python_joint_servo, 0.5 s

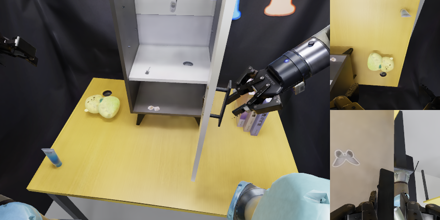R joints 61 -117 109 -42 -54 -149, 257 -169 519, -19 77 -62, -96 -28 -6, 38. L joints 72 -127 112 -103 -83 -14, 370 416 568, 47 -1 -88, 2 100 0, 88. Camera -119 -4 896, 69 2 -73, 2 -100 -1
right.servo_j([1.070, -2.035, 1.903, -0.738, -0.945, -2.604])
right.gripper.move(0.038)
left.servo_j([1.255, -2.216, 1.956, -1.797, -1.445, -0.249])
left.gripper.move(0.088)

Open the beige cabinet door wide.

right.servo_j([1.061, -2.014, 1.891, -0.721, -0.963, -2.635])
right.gripper.move(0.037)
